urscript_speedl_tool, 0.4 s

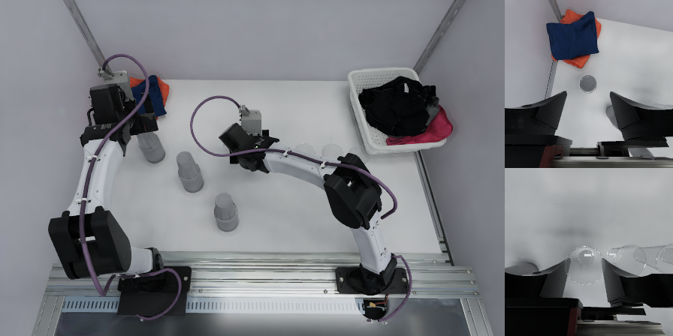R -5 855 524, 0 71 71, 100 -1 1, 69. L -336 728 547, -13 60 79, 99 0 16, 89. Camera 951, 0 88 48, 100 0 0

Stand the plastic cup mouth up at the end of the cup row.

speedl(in_tool([-0.001, 0.001, 0.002, 0.00, 0.00, 0.00]), a=5) # right
rq_move(61) # right
speedl(in_tool([-0.003, 0.000, 0.002, 0.00, 0.00, 0.00]), a=5) # left
rq_move(1) # left
